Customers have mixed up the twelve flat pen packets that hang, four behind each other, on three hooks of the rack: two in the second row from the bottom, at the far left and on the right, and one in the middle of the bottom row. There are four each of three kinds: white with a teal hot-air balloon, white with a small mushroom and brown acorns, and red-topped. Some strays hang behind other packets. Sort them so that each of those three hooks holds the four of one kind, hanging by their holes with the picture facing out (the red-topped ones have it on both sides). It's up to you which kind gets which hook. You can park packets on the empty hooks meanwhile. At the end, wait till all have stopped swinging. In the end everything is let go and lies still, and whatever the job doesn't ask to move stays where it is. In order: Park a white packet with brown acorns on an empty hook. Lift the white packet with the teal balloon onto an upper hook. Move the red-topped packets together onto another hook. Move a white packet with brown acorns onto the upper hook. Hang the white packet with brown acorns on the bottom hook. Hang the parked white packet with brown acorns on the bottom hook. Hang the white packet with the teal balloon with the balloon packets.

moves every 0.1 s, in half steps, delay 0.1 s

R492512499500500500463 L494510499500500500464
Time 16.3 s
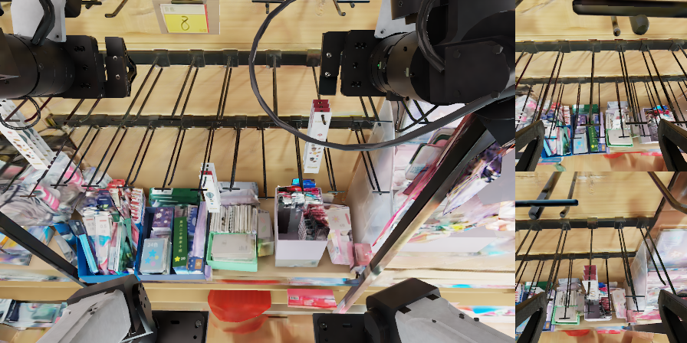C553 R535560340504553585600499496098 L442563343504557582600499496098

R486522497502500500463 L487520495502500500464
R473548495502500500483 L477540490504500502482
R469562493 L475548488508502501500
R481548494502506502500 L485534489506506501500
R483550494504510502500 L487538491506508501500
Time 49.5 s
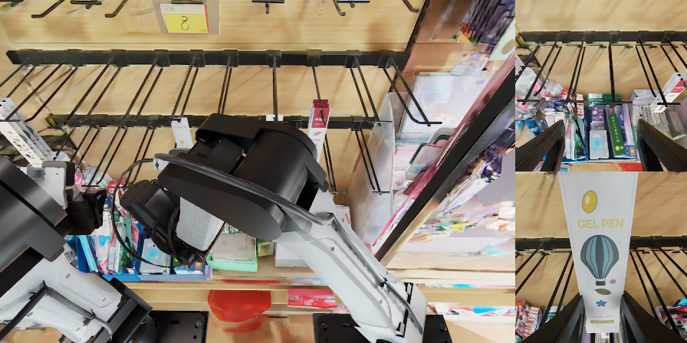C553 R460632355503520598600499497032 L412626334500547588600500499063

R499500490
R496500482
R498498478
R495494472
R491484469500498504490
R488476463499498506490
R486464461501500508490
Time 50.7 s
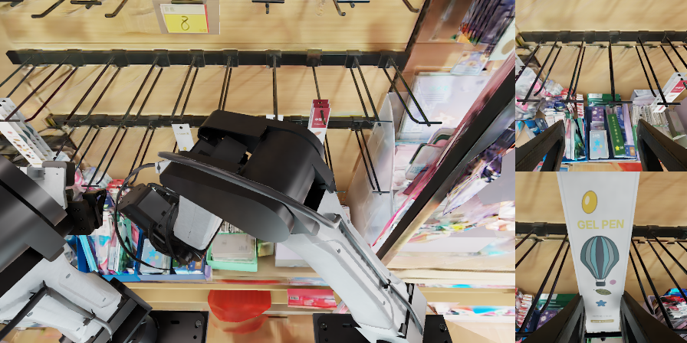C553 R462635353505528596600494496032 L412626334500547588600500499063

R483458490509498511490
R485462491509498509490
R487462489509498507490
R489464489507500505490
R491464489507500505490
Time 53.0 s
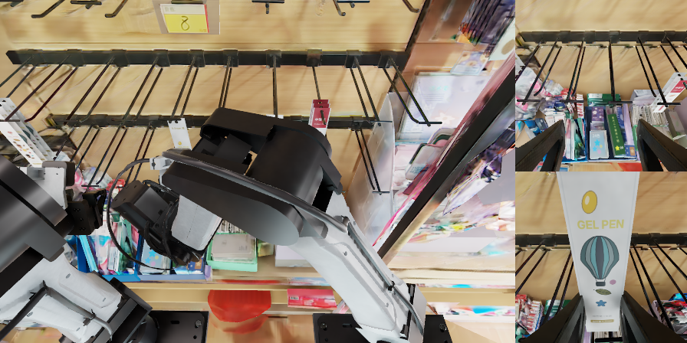C553 R460630352503524597600498497032 L412626334500547588600500499063

R497506512
R497506512
R497506512
R497506512
R497506512
R497506510
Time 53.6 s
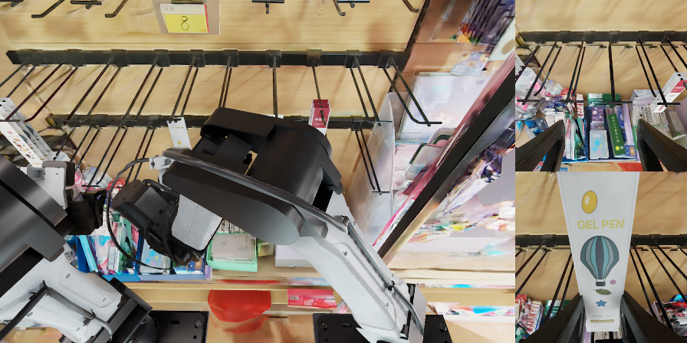C553 R460629352503524597600498497032 L412626334500547588600500499063

R497506508
R494506505
R496506502
R498506500
R500508500
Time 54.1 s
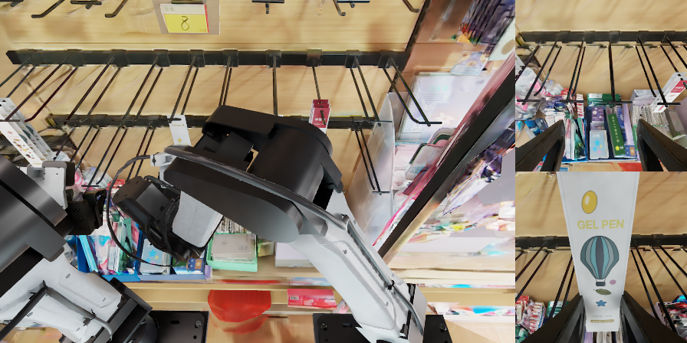C553 R460629354502524597600499498032 L412626334500547588600500499063

R500504500
hold
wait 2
R502502502
R505502506
R505504510
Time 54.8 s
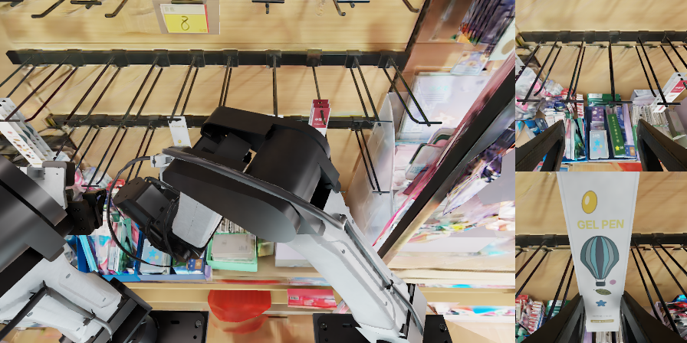C553 R460630354502524597600499498032 L412626334500547588600500499063

R503506512
R501510512
R501510512
R501508510
R499504508
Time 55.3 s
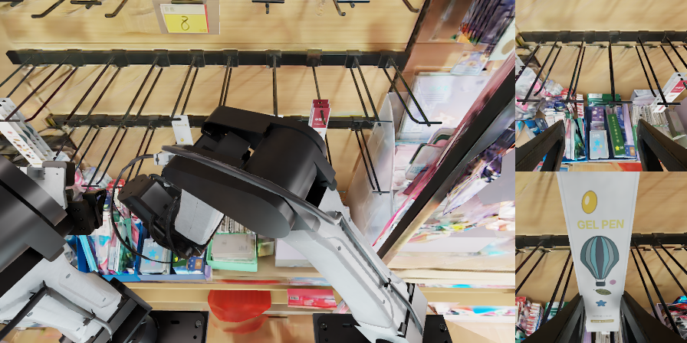C553 R460631356503524597600499497032 L412626334500547588600500499063

R498504504
hold
hold
hold
R499504510504500500490
R500508520506500499490
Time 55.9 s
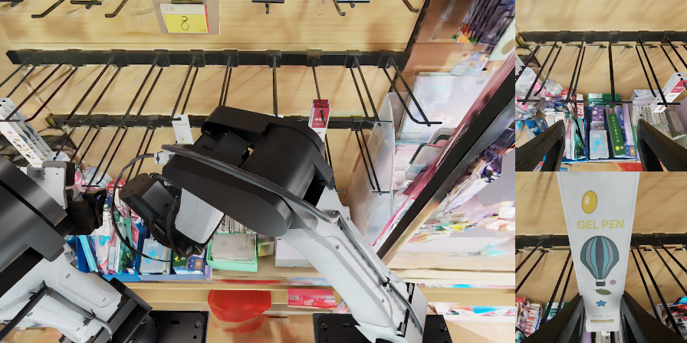C553 R460632357503524597600500497032 L412626334500547588600500499063

R503512528508500497490
R505512530508500495490
R505508530509500493490
R505506530509500493490
R505506528507500491490
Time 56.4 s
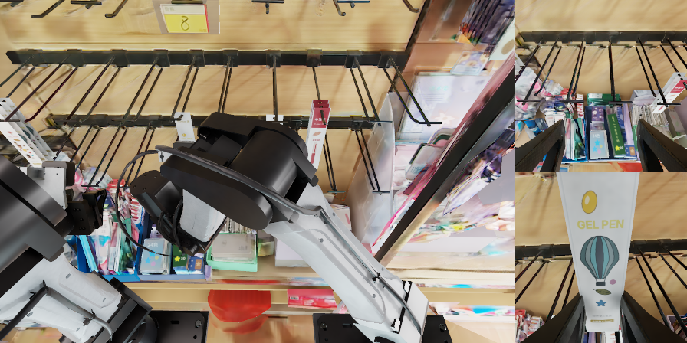C553 R460633362502517598600503497032 L412626334500547588600500499063

R507506525505500491490
R504502522505500493490
R501502512504498496490
R501502512
R499504512
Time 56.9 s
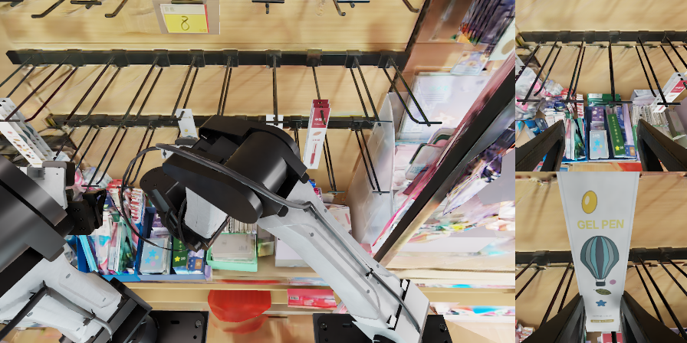C553 R461634367503512599600500497032 L412626334500547588600500499063

R498502516
R497502514
R499502508
R498504502
R498504500
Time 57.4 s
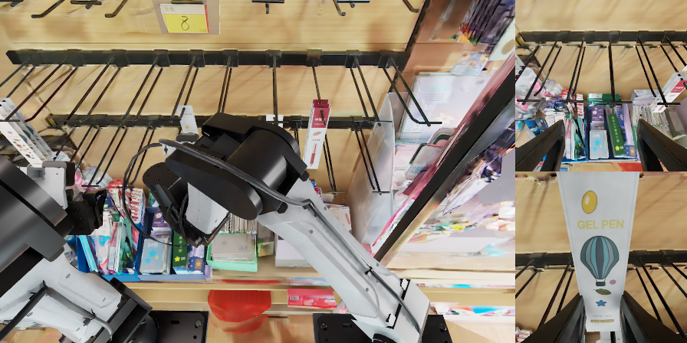C553 R461634370503512599600500497032 L412626334500547588600500499063

R498504500
hold
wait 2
R497500492500500500530 L492500503
R495500486500500500530 L486500503
R495498466500500500524 L477500508502500502500
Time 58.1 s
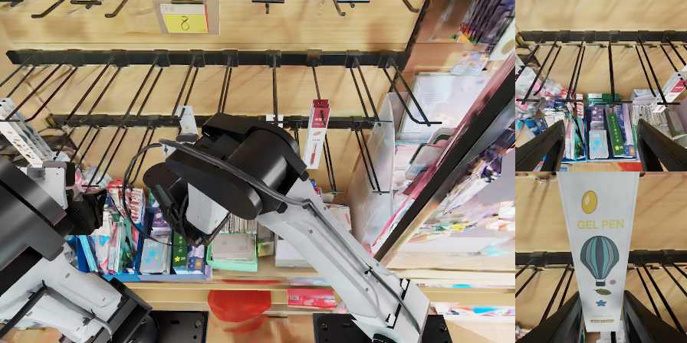C553 R461634370502512599600499498049 L413627334501548588600499499063

R495496448 L465496514
R500494424 L454496519506500503500
R503488407 L446496522507500505500
R521480407500504504500 L442496522506500503500
R537472414501506508500 L442496522506502503500
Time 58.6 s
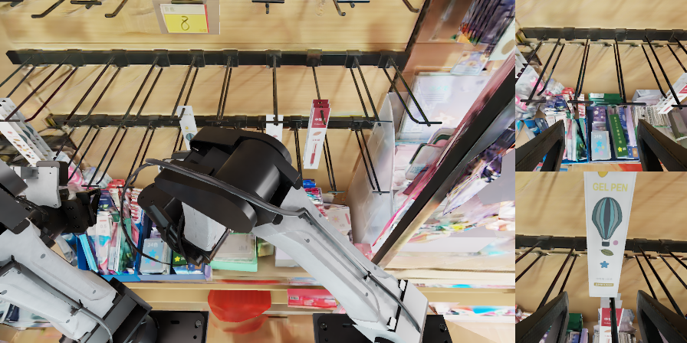C553 R460638359500514599600495501061 L407629337501548588600498500063

R543472429501508510500 L448494519507502505500
R552490440499508512500 L450494519509502505500
R557508446497508510500 L450496519509502505500
R565520445495506511500 L446498520506502503500
R552534461495506513500 L444498520506502503500
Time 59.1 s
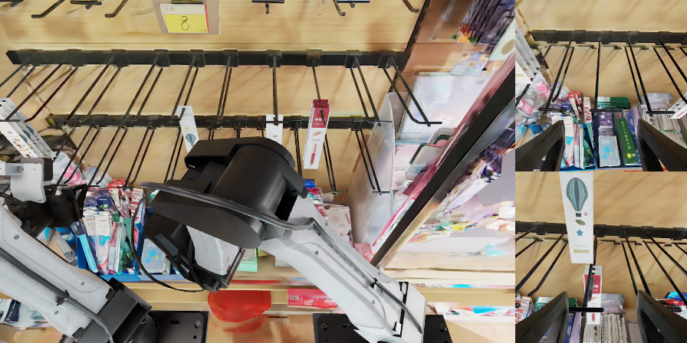C553 R469641347501518598600494500061 L398630341502546589600498499063

R542548474495506513500 L444498520506502503500
R538566482495506509500 L447502517
R534558482494504501500 L463500510
R525560485494502501500 L463500510
R517564490494502503500 L457502512504500502500
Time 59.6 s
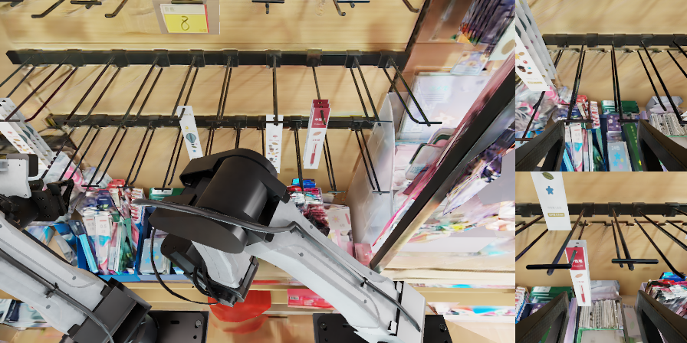C553 R475651343502522598600498498061 L390631344502545590600499499063

R518584494492500503500 L449504515
R510556497494500505500 L461502510
R498554502494502505500 L461500510506500501500
R485556508495502507500 L455502513
R483576510492502503500 L447504513
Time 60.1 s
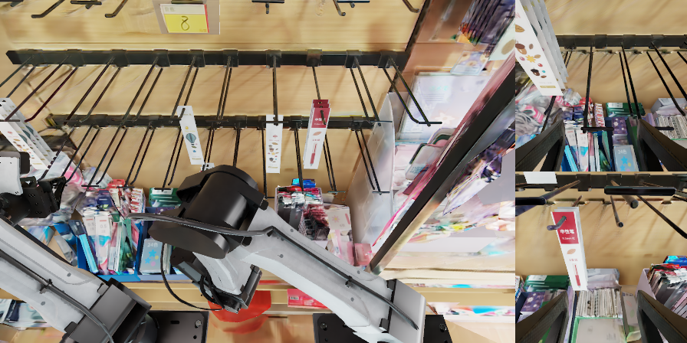C553 R476665343502526597600499499061 L383633347502544590600500498063

R496556504492502501500 L459498510
R485550508492502503500 L461500508504500500500
R471552511494502505500 L459504510
R459564514492502505500 L449506513506500497500
R479548508494502503500 L461502508
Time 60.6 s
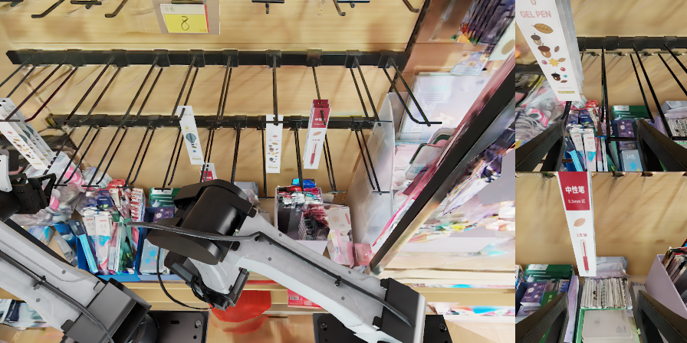C553 R471677345501530595600499499061 L376634350502542591600500498063

R478542516496504504500 L463504512
R475546529496504502500 L460504520504502498500
R481540526 L464504518
R493526533 L470502523
R502514540 L475502531
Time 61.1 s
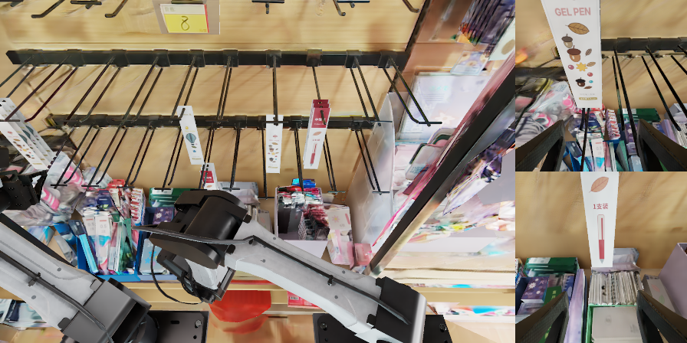C553 R464688350501534594600500499061 L369636354502541591600501498063

R505508548 L479502534
R507506548 L488504537
R504506544 L496504537
R502504540 L493504533
R503504526 L490504523
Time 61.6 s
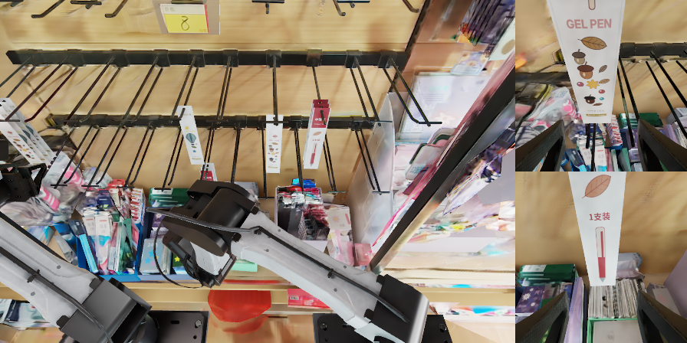C553 R464690361503534594600501497061 L366636360503540592600500497063

R502504522 L488502519
R502504520 L488502519502496500500
R504504522 L490502521
R506502519 L492504519
R504502516 L491504515
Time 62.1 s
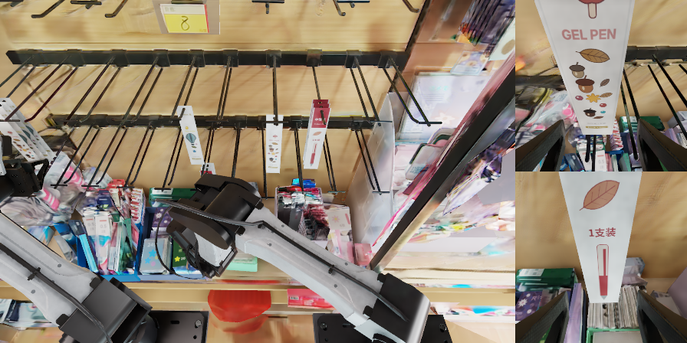C553 R464690366502535594600500498061 L366636363503539592600500497063

R503502514 L489500515
R503504514 L489500515
R505504514 L489500515
R505504510 L491502513
R504502504 L491502511
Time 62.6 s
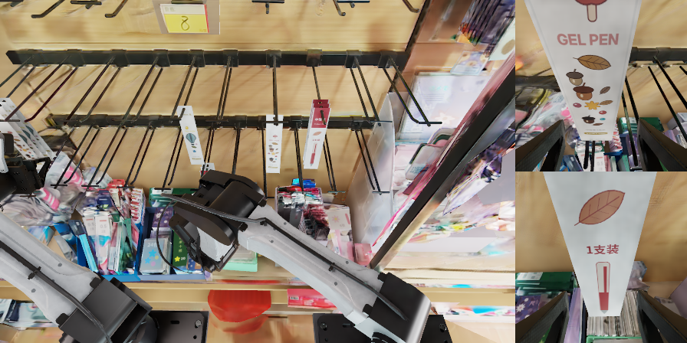C553 R464691369502534594600500498061 L366636364503539592600499497063

R504504500 L491502509
R504504498 L491502507
R504504498 L491500507
R504502498 L493500507
R504502498 L496500504
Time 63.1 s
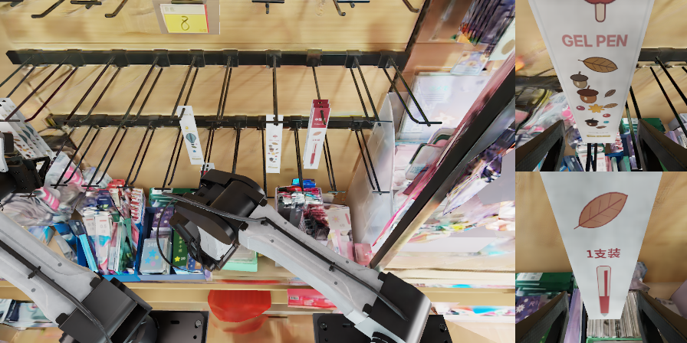C553 R464691370502534594600500498061 L365636365502539592600499498063

R504502498
R504502498
R504502498
hold
hold
R504500498500500498460 L500500500500502502460
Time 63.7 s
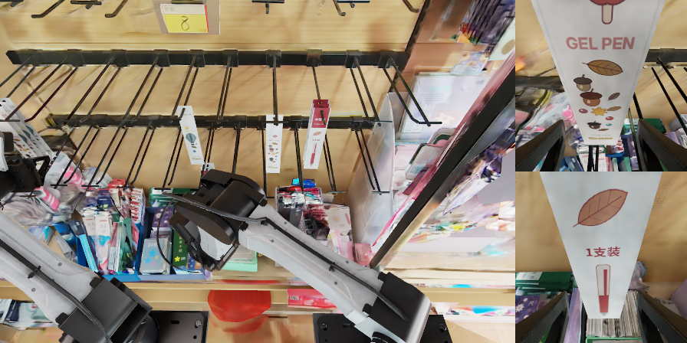C553 R464691370502535594600500498061 L365636366502539592600499498063

R504500498500500498460 L502498500500502502460
R504500498500500498460 L502500500500502500460
R504500498500500500468 L504500498500500500469
R501500486496500500468 L499500492496500500469
R499500474492500501468 L496500484492500501469
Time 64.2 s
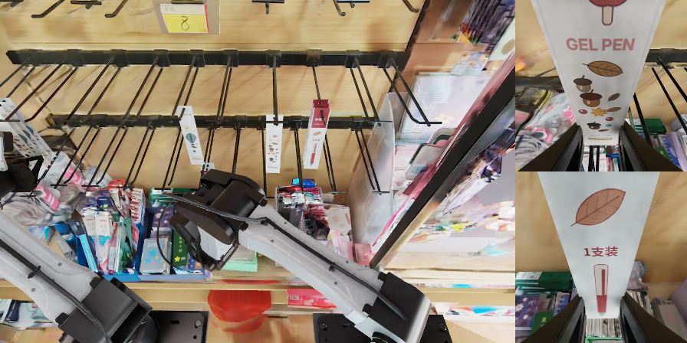C553 R464691370502535594600499498032 L365636366502539592600499498032

R496500460486500501490 L496498478488500503490
R493498452482500506490 L495498470484498504490
R491496447483498508490 L495498468483498508490
R488496445483498510490 L489496467481496510490
R487498455487498511490 L489496467485496512490
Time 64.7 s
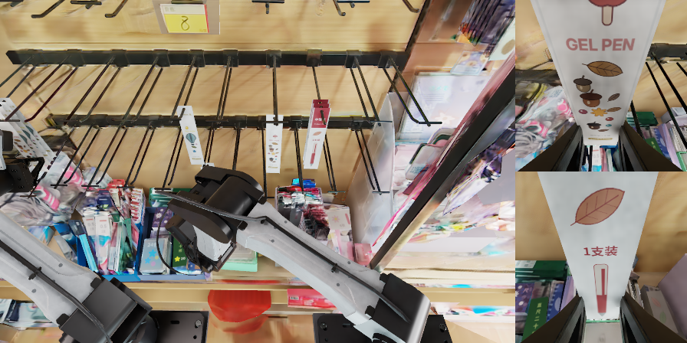C553 R466691364505542591600495497032 L366636364506546589600495496032

R487496467491498513490 L487496469489496511490
R487494469493498511490 L488494465493496509490
R489492467495498509490 L490492461495498507490
R490486463495500509490 L491488453495498507490
R490482459497500508490 L493484448497496506490
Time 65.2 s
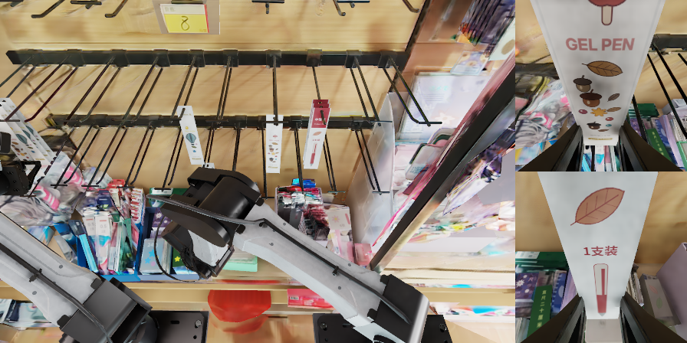C553 R465690358504545589600496497032 L366636361505550587600497496032

R490480459497500508490 L494480444499496506490
R490478457499500508490 L500476444
R489482447499500508490 L501480436
R490486439501502508490 L503484427
R489490431501502508490 L534488436
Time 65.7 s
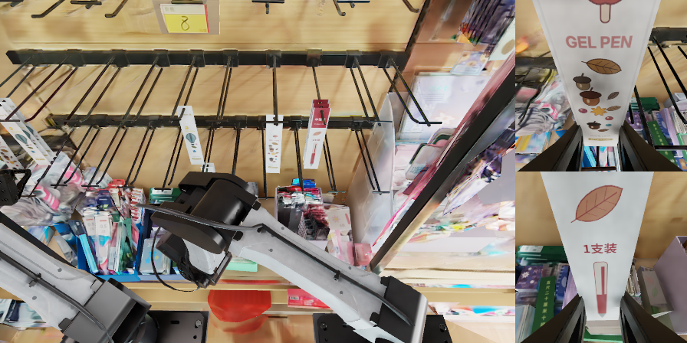C553 R465688351504547588600496498032 L364634353503551586600499497032

R489492429501502510490 L565490447498502502490
R484480459503504514490 L559480472
R502474478505504514490 L559470486503504508490
R517470486505504514490 L572476495503502508490
R527466487505504512490 L594482494
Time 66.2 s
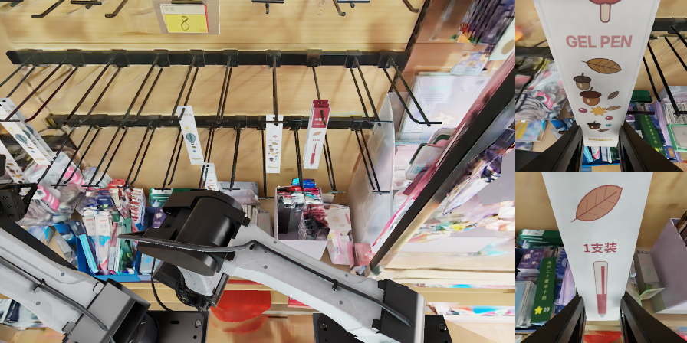C553 R466691339503549587600494500032 L371635345502553585600498498032

R507464493505504512490 L570486495
R510460501505504514490 L568488493
R517456506508502515490 L574488493
R535456507505502512490 L594490491498498496490
R527466509503502506490 L569490491497498494490
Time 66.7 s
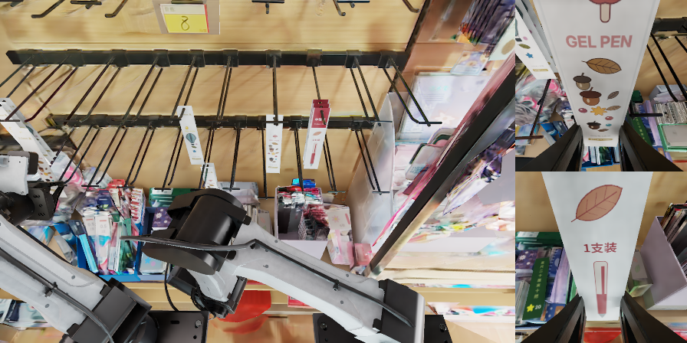C553 R476690336503548588600498498032 L389634345503552585600502496032

R517448510 L565492491498496496490
R505428508503500508490 L571492491
R501408510503500512490 L591494489498496496490
R495426511503500512490 L567496489495494494490
R493424511503500510490 L563496488495494494490
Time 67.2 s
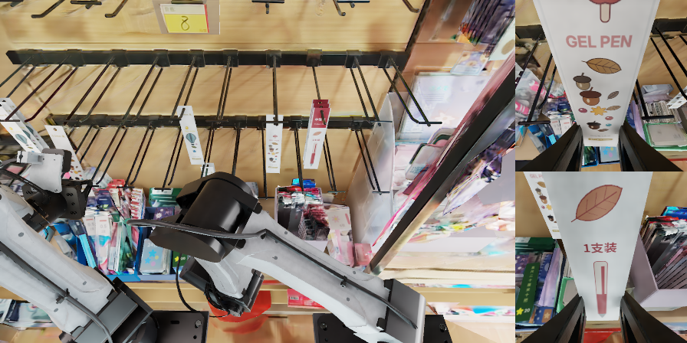C553 R484681336505548588600496497032 L404633345504553585600502494032

R493416509501498508490 L567496489498494496490
R491398509501498508490 L585498487498494496490
R487418511501498510490 L563500488496492496490
R491422511501500510490 L561502484495490494490
R503422508 L565500485496490496490
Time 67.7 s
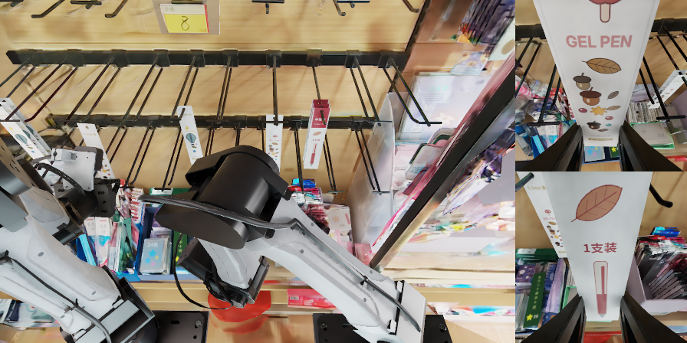C553 R485667337504547588600497497032 L419632345505554584600501493032

R501404512501500508490 L581502484494492497490
R493420513503498512490 L555502484496490496490
R501424512503498510490 L548502481492488499490
R515426509 L556504476488488497490
R519410510 L571502471486488499490
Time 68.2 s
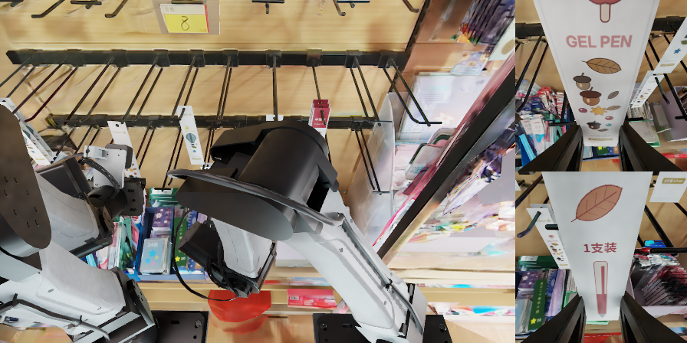C553 R487655338505547588600497496032 L432631345506556583600501492032

R507426509501498508490 L546504475490486499490
R521436506501498508490 L540506480494484499490
R540444502498496504490 L548512479492484499490
R555438504 L566514477492486499490
R535450505501496506490 L536510480494482499490
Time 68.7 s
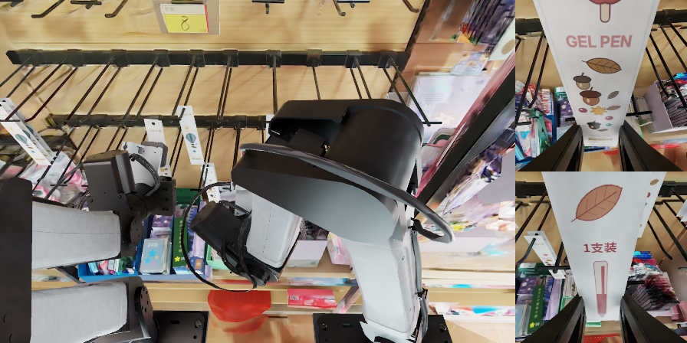C553 R496641339506547588600497495032 L451630343509560579599500488032

R540462500498496504490 L519512488500478498490
R554472497498494502490 L516512496504480500490
R570466499500496504490 L528514499504484500490
R544474500500494504490 L511520491498484500490
R542476498500492504490 L490514497502484502490
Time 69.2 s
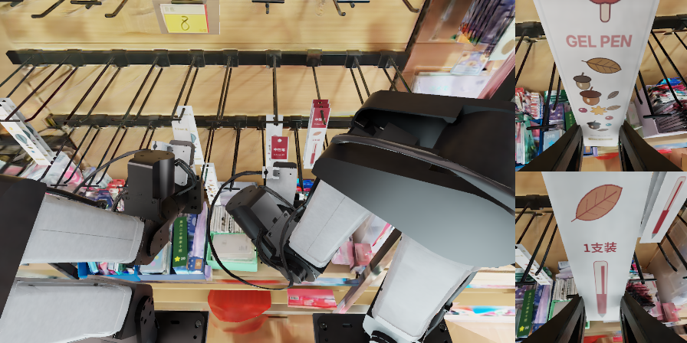C553 R509634339507548588600497493032 L462630344509559581599499490032

R546476497500492504490 L479508508508484501490
R556474498500492504490 L481512506508488501490
R536478500501492506490 L483518496502492504490
R524480502502490504490 L483518492500494504490
R518484502502490504490 L483514494500494502490
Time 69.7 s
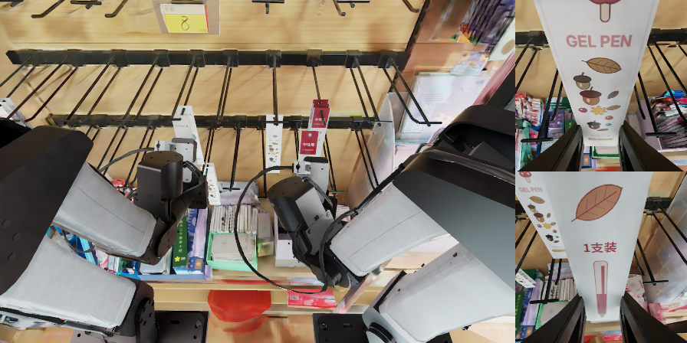C553 R522631339508548587600497492032 L462630348505552585600499495032

R521484504502490504490 L485514493500494502490
R515484505503490506490 L485512493
R508484503505490506490 L485510491500496504490
R498486502505490506490 L485506491
R493488507505492506490 L485508491
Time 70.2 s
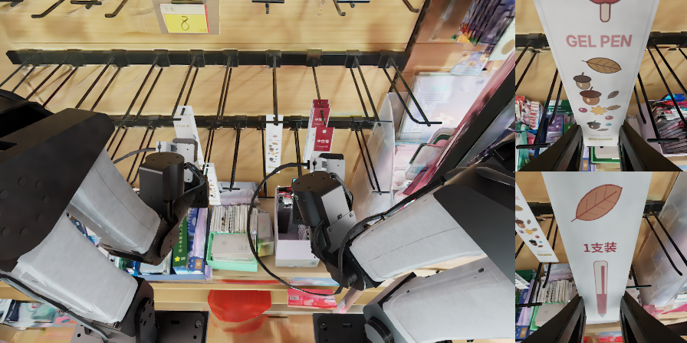C553 R528630339507548587600497493032 L462631350505550586600499495032

R491486513507492505490 L485508493500496504490
R494486517509494505490 L483506496502496504490
R496492517506494503490 L483508496500496504490
R495496511502494502490 L483508494498496504490
R493496507502494502490 L483506494500496504490
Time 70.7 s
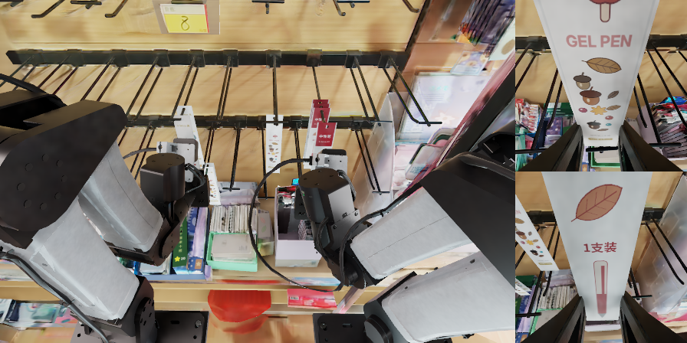C553 R528628342506545589600498494032 L462631351505549587600498495032

R490492505502494504490 L483502494
R490492505503494506490 L483506492498496504490
R490492505503496506490 L485504489498496504490
R490490505503496506490 L485504489498496504490
R490490505504496504490 L487504491
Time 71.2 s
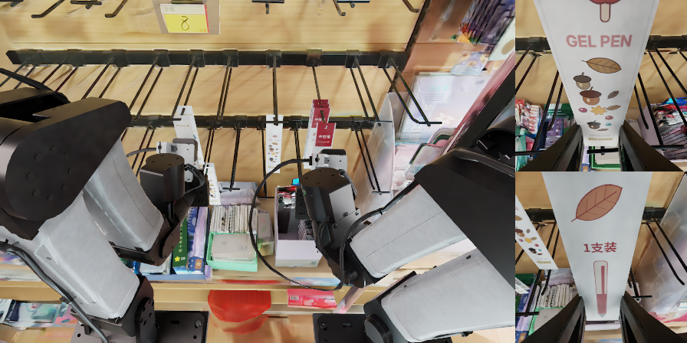C553 R528629342506545589600498495032 L462631351505548588600499495032

R492490505504498504490 L489502493
R496492502 L494500497
R498496500 L496498498
R498496502 L498496500
L498496500
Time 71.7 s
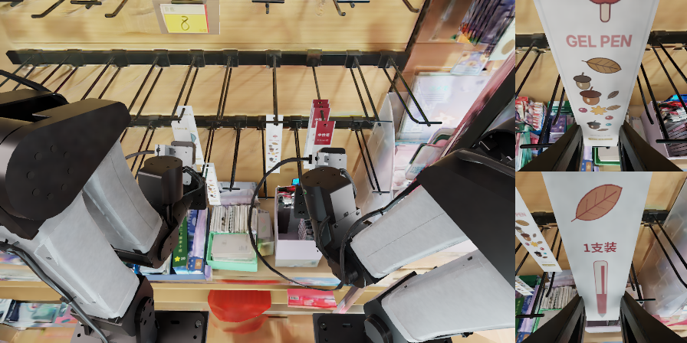C553 R527628342504544590600499496032 L461632350503549587600500496032

hold
hold
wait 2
R500502504 L498500502
R503506508 L497502506
R503510512 L497502508
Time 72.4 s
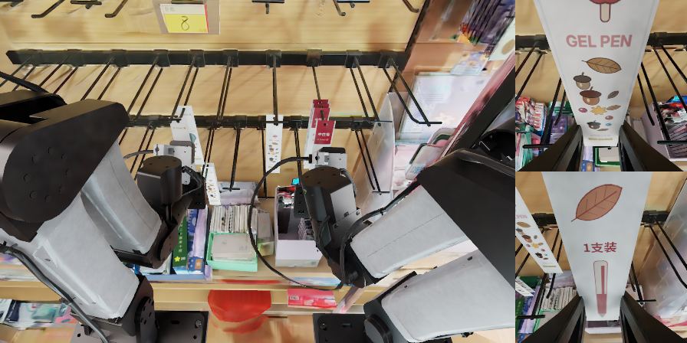C553 R527627343503543590600500496032 L460632350502549587600501497032

R505514512 L501504510
R503508510 L503506512
R499502508 L505506514
R499500508 L505504514
R499500506 L508500515
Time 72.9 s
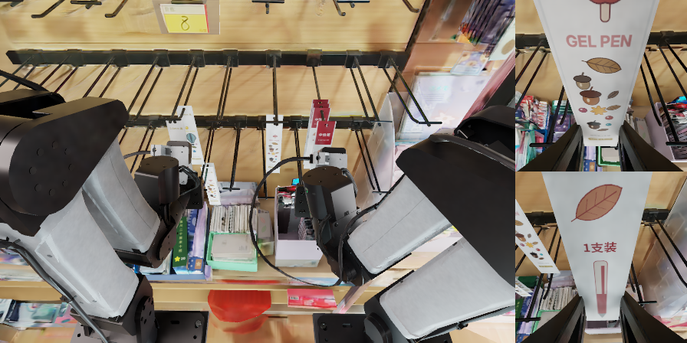C553 R528629343504544590600500496032 L458633350500549587600501499032

R501500506 L510500515
R501500506 L512498515
R501500506 L511498513
L512498515
L509500509
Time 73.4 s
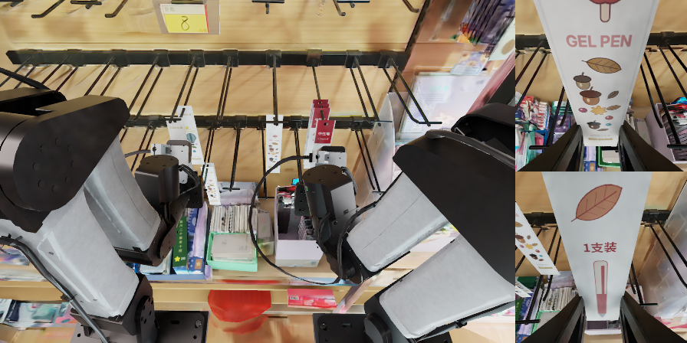C553 R528629344504544590600499496032 L458632351501549587600501498032

L507500505
L504500502
hold
hold
hold
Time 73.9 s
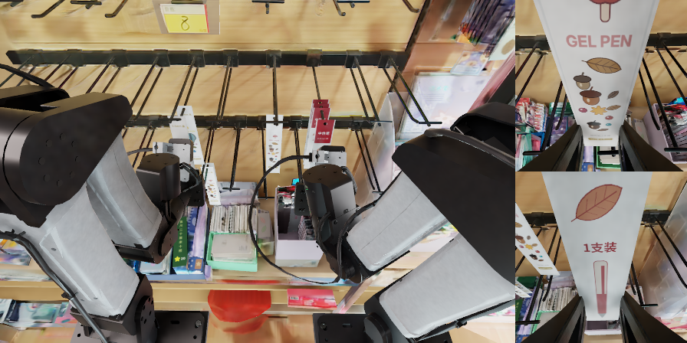C553 R528629344504544590600499496032 L459633352502549587600500497032

hold
L504500504
R500500504 L507500505
R501502508 L503502508
R501504510 L499506508
R501508510 L499508510
R501508510 L499510512
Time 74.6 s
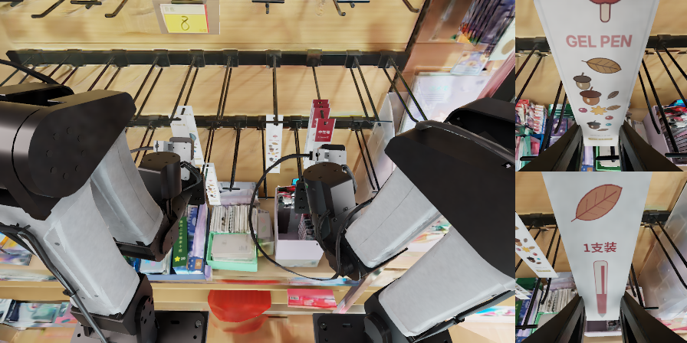C553 R528629346504544590600500496032 L459633353503548588600500497032

R499510510 L501510514
R499510510 L499510512
R499508506 L499508506
R500504502 L498506502
hold
